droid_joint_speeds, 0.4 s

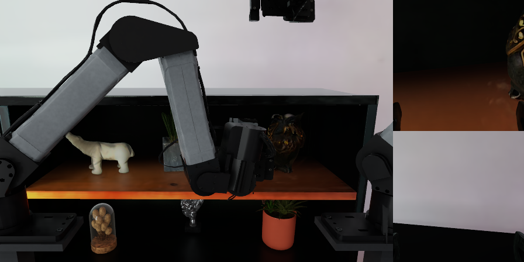R joints 38 58 66 -23 30 8, 310 -176 611, 97 12 -22, 12 -99 -1, 98. L joints -78 136 59 68 -68 -8, 248 -105 282, 98 -17 -6, -17 -99 -2, 98. Camera -415 5 494, 98 0 -22, 0 -100 0

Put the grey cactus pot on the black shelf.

[0.00, 0.00, 0.00, 0.00, 0.00, 0.00, 0.00, 0.06, -0.15, -0.38, 0.11, -0.11, -0.14, 0.00]
